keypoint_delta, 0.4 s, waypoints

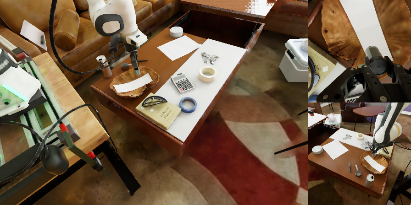R -149 550 692, -2 100 1, -6 -1 100, 32. Camera 699, -7 79 61, 100 9 0

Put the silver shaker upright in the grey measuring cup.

R468500550503500532505500468
